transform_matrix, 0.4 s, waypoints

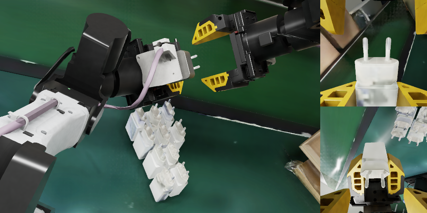R 275 -15 245, 12 60 -79, -80 -41 -44, 55. L 288 21 190, 55 -81 -21, -79 -43 -44, 34. Camera -173 159 704, 58 -18 -79, 6 -96 27
right matrix: 0.588 -0.800 0.120 0.275 -0.683 -0.411 0.603 -0.015 -0.433 -0.437 -0.788 0.245; gripper: 0.055
left matrix: -0.263 -0.791 0.551 0.288 -0.407 -0.427 -0.807 0.021 0.874 -0.437 -0.210 0.190; gripper: 0.034

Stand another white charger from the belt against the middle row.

right matrix: 0.594 -0.800 0.085 0.280 -0.652 -0.417 0.633 -0.009 -0.471 -0.431 -0.769 0.231; gripper: 0.056
left matrix: -0.263 -0.790 0.553 0.288 -0.408 -0.428 -0.806 0.021 0.874 -0.438 -0.210 0.190; gripper: 0.000
